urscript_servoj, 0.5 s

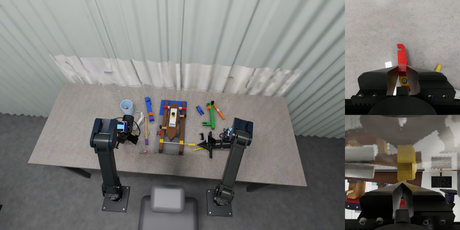R joints -15 149 72 -42 -66 -122, 319 -179 34, 4 94 -35, -100 4 0, 0. L joints -1 119 56 -19 -28 104, 337 333 59, 8 46 -88, 97 -24 -3, 14. Camera -82 -27 1173, 47 2 -88, 4 -100 0
servoj([-0.2654, 2.5937, 1.2531, -0.7296, -1.1499, -2.1365]) # right
rq_move(255) # right
servoj([-0.0095, 2.0856, 0.9843, -0.3339, -0.4820, 1.8189]) # left
rq_move(212) # left

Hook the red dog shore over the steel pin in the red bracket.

servoj([0.0130, 2.1474, 0.9241, -0.1918, -0.5032, 1.7896]) # left
rq_move(255) # left
